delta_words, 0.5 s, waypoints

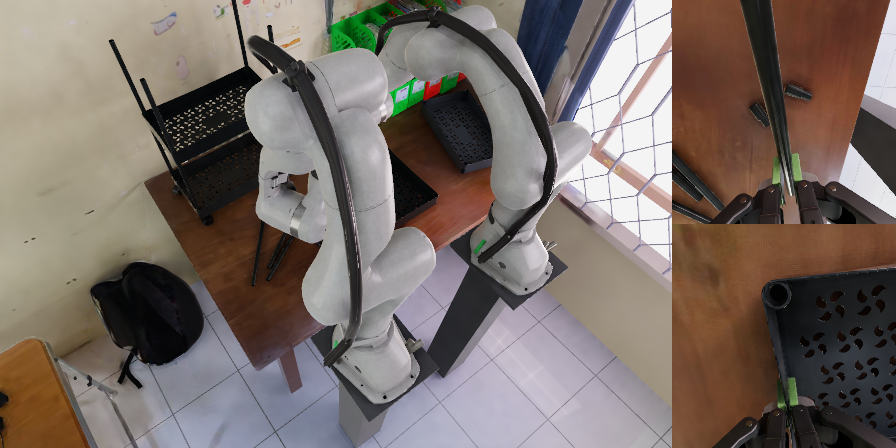R 47 1186 1128, -3 100 4, 57 5 -82, 4. L -23 1116 647, 1 100 -6, 74 -5 -67, 11. Camera 1219, 0 83 56, 100 1 0

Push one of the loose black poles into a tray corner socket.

R right 0 close 4 L right 139 up 51 away 118 tipaway 19 cw 18 tipright 23 close 11
